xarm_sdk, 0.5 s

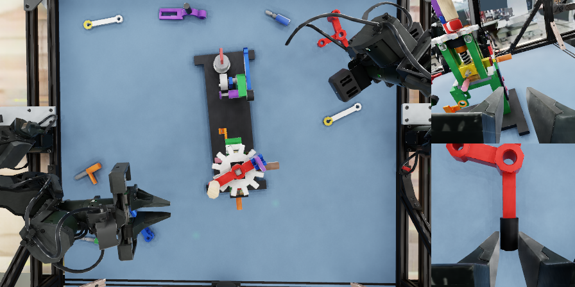R 177 -303 62, 36 6 -93, 58 -80 17, 16. L -137 121 161, 3 -99 -15, -96 2 -28, 21. Camera 4 2 697, -2 3 -100, 0 -100 -3
right.set_servo_cartesian([177.2, -302.8, 61.9, 169.6, -19.0, 39.3])
right.set_gripper_position(167)
left.set_servo_cartesian([-137.0, 121.2, 161.4, -117.7, -71.8, -152.0])
left.set_gripper_position(224)

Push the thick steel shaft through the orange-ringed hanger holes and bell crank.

right.set_servo_cartesian([177.4, -302.8, 61.9, 169.6, -19.0, 39.3])
right.set_gripper_position(0)
left.set_servo_cartesian([-138.2, 108.8, 139.1, -117.5, -53.5, -156.7])
left.set_gripper_position(227)
